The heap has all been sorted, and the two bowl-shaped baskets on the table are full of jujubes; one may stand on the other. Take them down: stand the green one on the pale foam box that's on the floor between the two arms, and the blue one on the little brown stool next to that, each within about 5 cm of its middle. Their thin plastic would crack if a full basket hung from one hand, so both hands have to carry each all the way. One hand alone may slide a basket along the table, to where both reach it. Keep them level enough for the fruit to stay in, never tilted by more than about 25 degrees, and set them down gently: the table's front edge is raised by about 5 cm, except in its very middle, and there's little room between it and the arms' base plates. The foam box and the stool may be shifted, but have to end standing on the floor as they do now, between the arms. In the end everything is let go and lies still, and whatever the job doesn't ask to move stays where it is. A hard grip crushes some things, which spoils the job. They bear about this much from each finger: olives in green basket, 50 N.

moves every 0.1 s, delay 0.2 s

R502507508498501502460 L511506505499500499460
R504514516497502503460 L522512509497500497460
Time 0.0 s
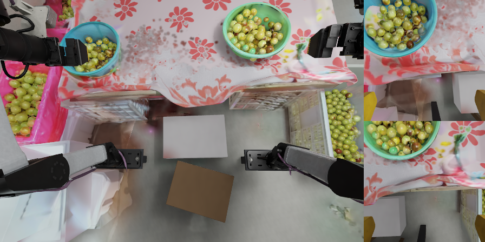C576 R587598321500588548600502496085 L409601325499589545600502498086

R506522525495503505460 L532518514496500496460
R506526530495504507480 L534521518496498495480
R505527532495505508490 L533521520496496495489
R504527532496505508500 L533520520497495495500
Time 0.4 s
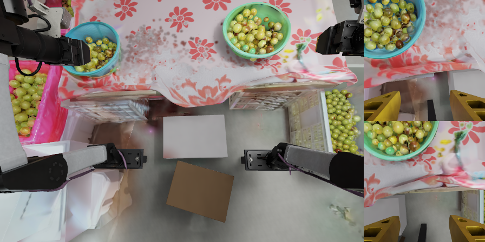C576 R589604326499590543600504493036 L419606328504591541600499493037

R503526532497505508500 L534519521497495495500
R504525532497505509500 L534519520497495495500
R504525532496505509500 L535519520497495495500
R504525533496505509500 L535520520497495495500
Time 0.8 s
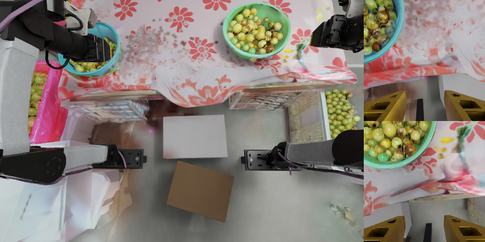C576 R591613336496593537599509487036 L431613333508593536600494493037

R503521535497504509500 L535521520496495494500
R503519534498505509500 L535521520496495494500
R503519534498505509500 L536521520496496494500
R503520533497505509500 L538518520497496494500
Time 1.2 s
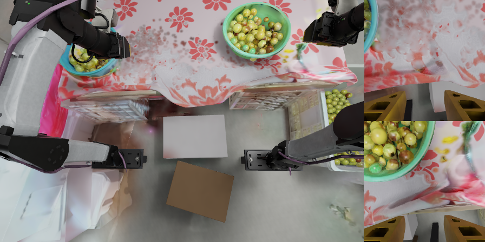C576 R594624347491595530597516481036 L443621338512595530599489495036

R503521533496505509500 L539516521498497493500
R503522532496505509500 L540513522498497493500
R502523530495505509500 L541512522498497492500
R501524527494505510500 L542512522498497492500
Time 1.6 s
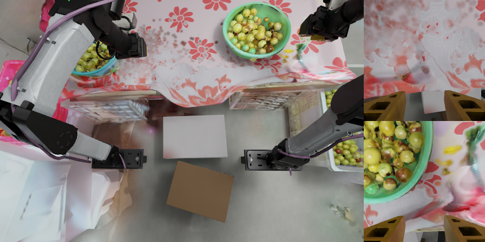C576 R596631356487595527595520476036 L453629343514596525599487497036

R501524527494505510500 L543514520497497492500
R501525524493505510500 L542514520497498492500
R499521519493504510500 L543515520496498492500
R498517513493503509500 L542515519496498492500
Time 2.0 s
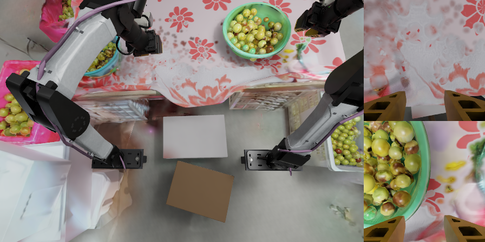C576 R599640367482595524592525471036 L465635348518596521598482498036

R496514509493503508500 L543515518496498492500
R495509502494502507500 L542515517496498492500
R493506497495502506500 L539513515496498492500
R493504492495501505500 L533512513496498493500
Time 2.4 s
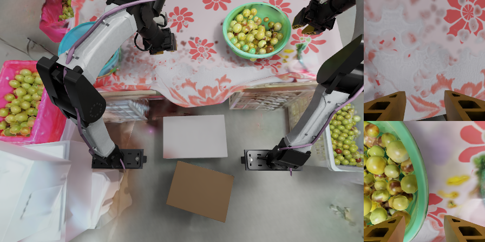C576 R600644374479595522591527468036 L478642354523596517597477500036

R493502493496501505500 L528509511496498494500
R494502495497500504500 L522506508497499495500
R494502495497500504500 L519505506497499496500
R496502496498500503500 L515505503497499497500
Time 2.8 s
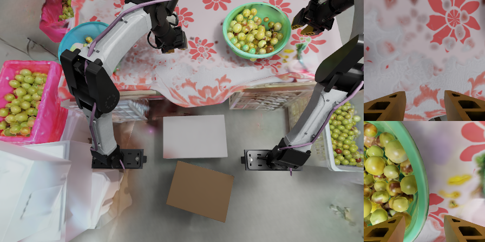C576 R600645373478595520590528466036 L486646359527595515596472501036

R497501498 L514505502497500497500
R499502500 L512505501497500498500
R499502500 L512505501496500498500
L512505501496500498500
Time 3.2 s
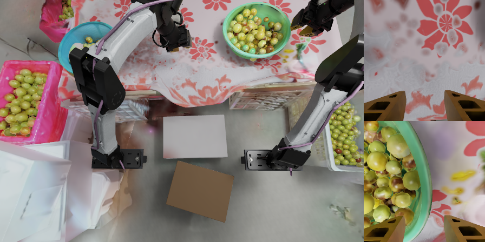C576 R599645372475595519589530466036 L490647360529595514595470502036

L512505499496500498500
L509505497496500499500
L506503496497499499500
L505502497497499499500
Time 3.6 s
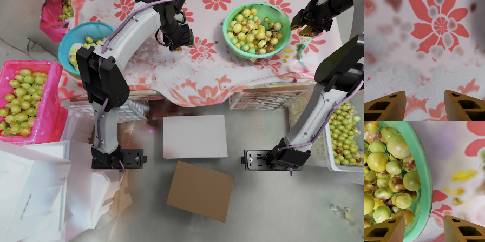C576 R599645372475595519589530466036 L492648361530594514595469502036

L503502497
L503502497
L503502497
L503501498
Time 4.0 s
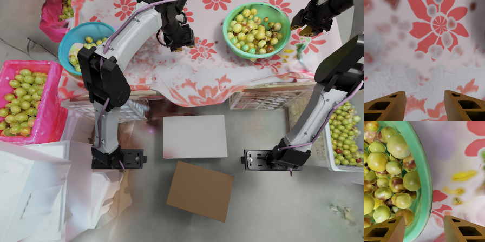C576 R599645372475595519589530466036 L493649361531594513595469503036

L502501498
L501501499
hold
hold
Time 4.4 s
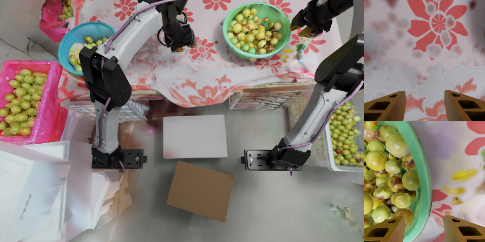C576 R599646372475595518589530465036 L493649361531594512595468504036

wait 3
R498501503
R495503505
R494510507
R494517508
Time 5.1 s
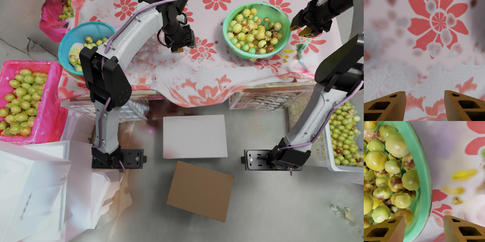C576 R599646372475595518589530465036 L493649361531594511595468504036

R492523509
R492523510
R493519512
R494516513503500499500
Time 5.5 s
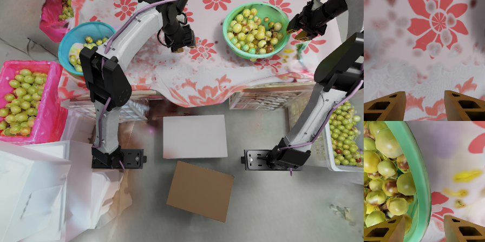C576 R597653372474595516588530464036 L493649361531594511595468504036

R496509511504500499493
R497504510503500499493
R498502507502499499487
R498499506502499499490
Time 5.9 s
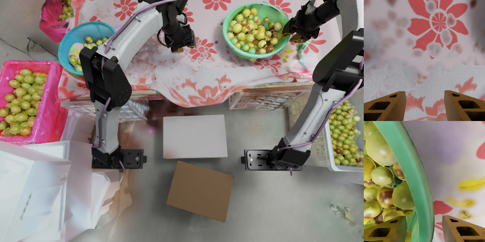C576 R596657373474595517588530464028 L493649361531594511595468504036

R498499506502499499494
R498499506
R498499506
R499499505
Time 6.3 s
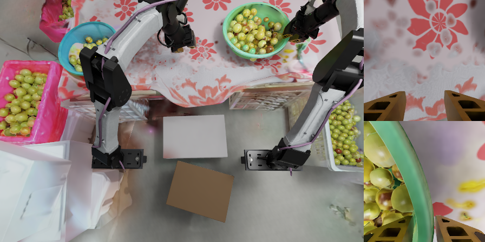C576 R596656374474595517588530464020 L493649361531594511595468504036

R500500503501500499493
R501503501500500499493
R500503500500500500489
R498502501500500501491
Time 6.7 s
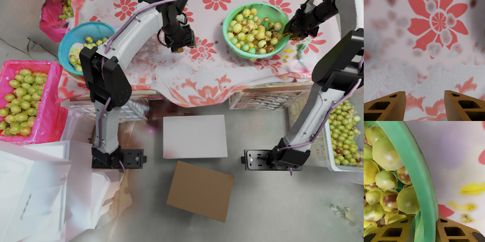C576 R596656375476595518589529465014 L493649361531594511595468504036

R497502501500500502492
R497502501500499502495
R497502501501499502495
R493500500501498502490
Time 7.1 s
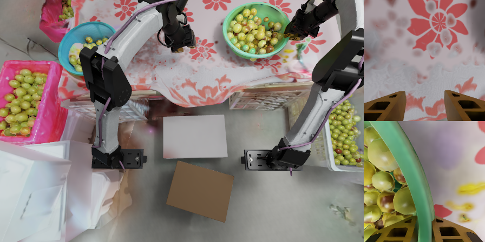C576 R596656375477596518589529464011 L493649361531594511595468504036

R489498498500497501490
R480498495500494501490
R472498492500491501490
R459498488500487501490
R447498484499483502490
R436499480498479502490
R431499475496477502490
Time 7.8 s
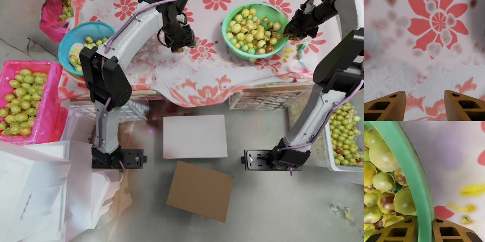C576 R593656375477595521590529467011 L493649361531594511595468504036

R444499474495480502490
R451500473494481502490
R460500473494484501490
R465500472494485500490
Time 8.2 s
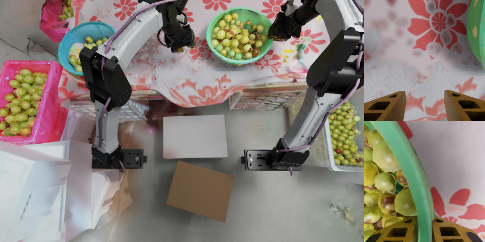C576 R577656374473594519594530482011 L493649361531594511595468504036

R471501472493488500490
R471501472493488500490
R472501472493488500490
R473501471492488500490
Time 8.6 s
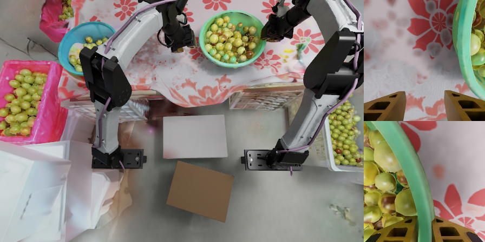C576 R572656373472594519594530488011 L493649361531594511595468504036

R474501472492488500490
R476502472492489500490
R477502471492489500490
R478502471492490500490
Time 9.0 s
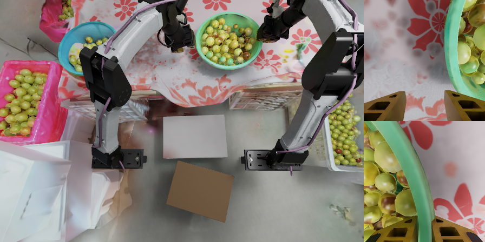C576 R568656373471594518595530492011 L493649361531594511595468504036

R477502471492489500490
R478502471491490500490
R481502472491490500490
R484502472491491499490
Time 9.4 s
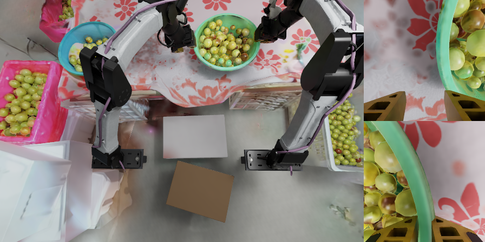C576 R565656372471594518595531494011 L493649361531594511595468504036

R486502473491492499490
R487502473491492499490
R488502473491492499490
R489502474492493499490
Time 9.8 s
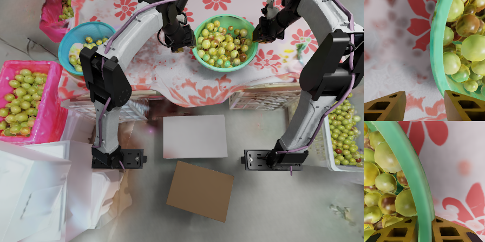C576 R564656372471594517595531495011 L493649361531594511595468504036

R491502474492494499490
R492502475491494499490
R493502475491494499490
R494502476491495499490
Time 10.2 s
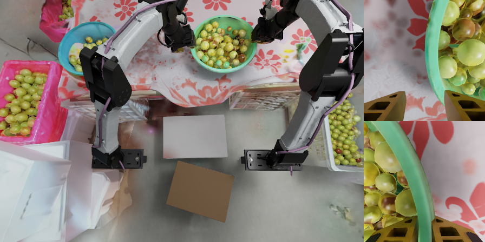C576 R563656372470594517595531497011 L493649361531594511595468504036

R494502476492495499490
R496502477492496499490
R499502480492497499490
R502502484493499500490
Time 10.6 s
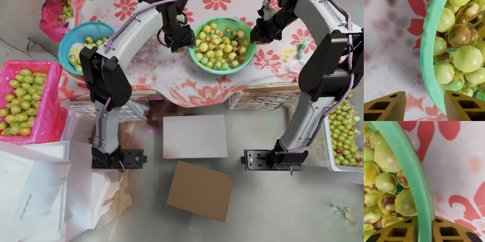C576 R561656370470594515595530500011 L493649361531594511595468504036

R505502488494501500490
R506502489494502500490
R506502490495502500490
R506502490495502500490
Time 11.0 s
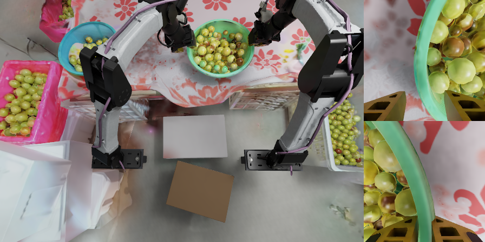C576 R560656368470594513595530502011 L493649361531594511595468504036

R505502490495502500490
R505502492495502499490
R505502493496502499490
R505501495497502499490
R505501498
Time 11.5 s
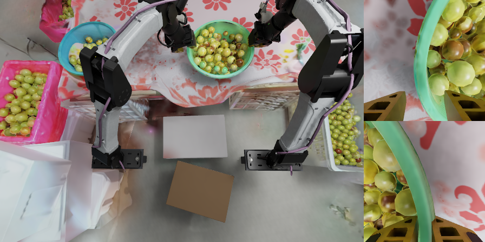C576 R560656366469595510595531501011 L493649361531594511595468504036

R505501500
R505501501
R504501503
R504501503
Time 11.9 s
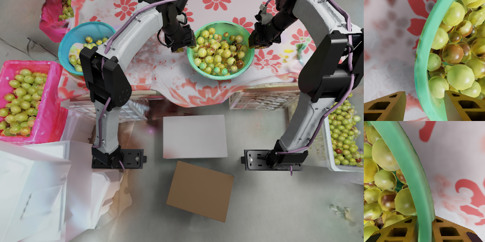C576 R560656365469595508595531500011 L493649361531594511595468504036

R504501503
R504501503
R503501503
R502501503
R502501503
R502501503
R501501503
R501501503
R501501503
R502501503
R501501503
R501501503
R501500503
R501501503 L499501498
R501501503 L497503497501500500500
R501501503 L499510498
R502501503 L502514498
R501500503 L503505501
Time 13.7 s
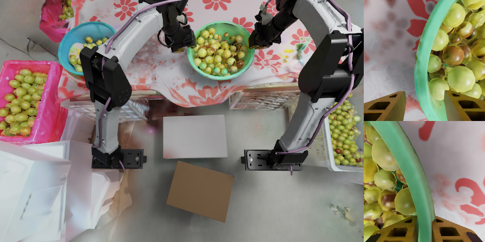C576 R560656365469595508595531500011 L493653360530595510595469504036

R501501503 L505504502503501499500
R501500503 L505508500
R501500503 L505511499
R501500502 L504511498
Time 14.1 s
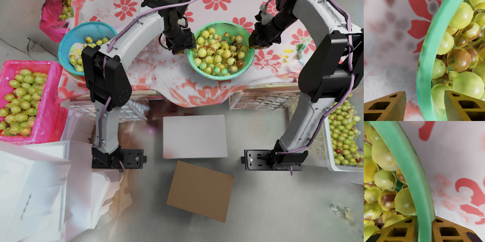C576 R560656365469595508595531500011 L494654361532594512595468503036

R501500502 L503512498
R501500502 L501516498
R501500502 L501518498
R501500502 L502519498
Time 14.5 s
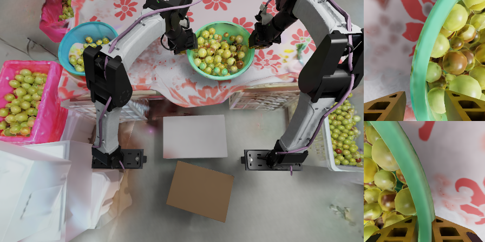C576 R560656365469595508595531500011 L496655362533594514594467502036

R501500502 L501516497498499501493
R501500502 L500512496498499501493
R501500502 L499509496498499501487
R501500502 L499507496498500501490
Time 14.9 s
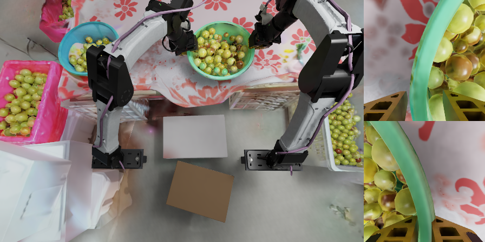C576 R560656365469595508595531500011 L496658362532594513594467502028

R501500502 L499507496498500501494
R501500502 L499507496
R501500502 L499507496
R501500502 L500506496
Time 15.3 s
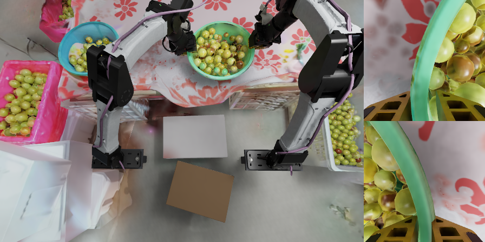C576 R560656365469595508595531500011 L496658362532594513594467502021

R501501502 L500504498499500501493
R501500502 L501502499500500501493
R501500502 L500501499500500500489
R500500502 L498501500500500501491
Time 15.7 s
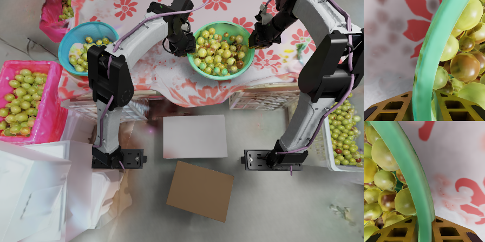C576 R560656365469595508595531500011 L496659361532594512594467503014

R500500502 L497502499500500501492
R501500502 L497502499500502501493
R501500502 L498502499501502502495
R501500502 L498502499501502502495
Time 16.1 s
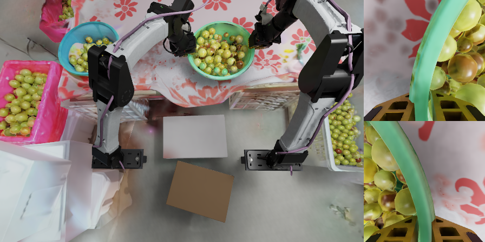C576 R560656365469595508595531500011 L497659362533594512594467505011

R501500502 L498502499
R501500502 L498502499
R500500502 L498502499
R500500502 L498502499
R500500502 L498502499
R501500502 L498502499
R501500502 L498502499
R501500502 L498502499
R501500502 L498502499
R501500502 L498502499
R500500502 L498502500
R500500502 L498502499
R500500502 L498502499
R501493502 L498495499
R501486502 L498488499
R500472499 L497473496
R498458496 L496459495
R494442485 L492443482
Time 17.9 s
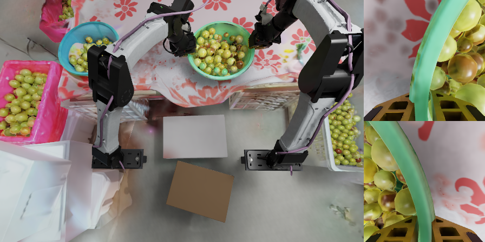C576 R560656364471595505596530498011 L496659361532594511594468505011

R491427476505499502490 L490427472503501499490
R492432483508499503490 L491430478505501498490
R490431477511499504490 L489429472507501497490
R488436473513499504490 L488434467509501496490
